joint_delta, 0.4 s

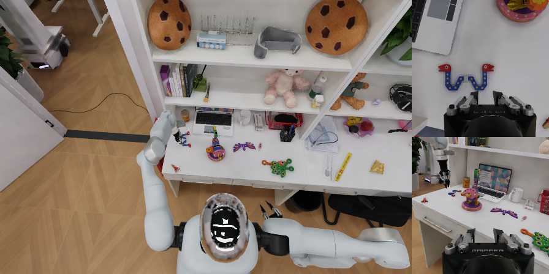R joints -45 -19 -88 135 12 44 46, 195 -264 202, 85 38 -36, 44 -89 10, 35. L joints -21 -72 114 -33 -63 8 62, 660 231 62, 2 -18 -98, -99 -14 0, 29. Camera -86 42 1442, 49 1 -87, 0 -100 -1

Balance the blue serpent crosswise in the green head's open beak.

R480504544484586525405501 L500501498499502501500499
